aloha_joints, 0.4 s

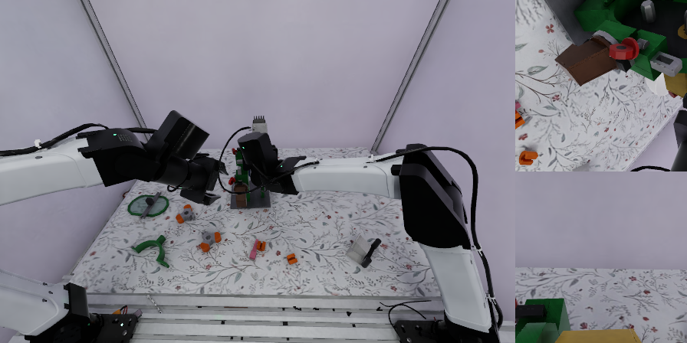R joints 55 126 101 5 50 16, 447 14 228, 96 5 -26, 6 -100 0, 48. L joints -50 83 73 -40 -8 -110, 275 113 238, 50 -39 -77, 71 -31 63, 58. Camera -74 2 598, 74 3 -67, 2 -100 -2
[-0.876, 1.450, 1.280, -0.701, -0.136, -1.919, 0.61, 0.966, 2.202, 1.755, 0.084, 0.881, 0.276, 0.51]

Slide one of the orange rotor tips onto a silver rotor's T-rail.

[-0.985, 1.417, 1.068, -0.436, -0.233, -1.654, 0.60, 0.984, 1.953, 1.581, -0.092, 0.866, 0.327, 0.52]
